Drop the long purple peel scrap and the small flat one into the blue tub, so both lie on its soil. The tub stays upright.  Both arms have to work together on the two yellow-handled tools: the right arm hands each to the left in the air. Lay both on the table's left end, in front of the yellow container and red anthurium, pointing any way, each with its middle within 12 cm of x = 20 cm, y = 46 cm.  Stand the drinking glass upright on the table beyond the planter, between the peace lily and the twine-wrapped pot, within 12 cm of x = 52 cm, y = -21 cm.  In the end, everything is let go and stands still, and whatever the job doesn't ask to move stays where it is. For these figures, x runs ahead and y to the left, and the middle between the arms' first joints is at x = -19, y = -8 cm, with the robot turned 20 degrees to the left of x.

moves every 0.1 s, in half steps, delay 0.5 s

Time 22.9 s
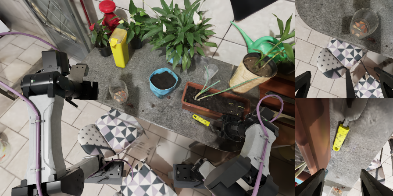C562 R585676307479589540472534410047 L434629329503589546600499495090

R506524513500514506500
R501528509497512507500
R499526508497510507500
R499522508498510506500
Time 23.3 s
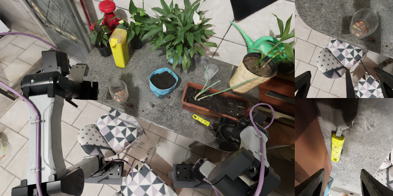C562 R586685309480588543459532414047 L434629329503589546600499495090

R498516506498508506500
R496516505498508506500
R494518504497506507500
R492518503497506507500
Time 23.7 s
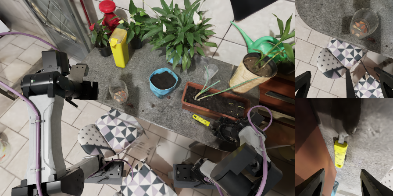C562 R588688311481587545454532417047 L434629329503589546600499495090

R491514501495504507500
R491508501496502505500
R492506499
R490506498
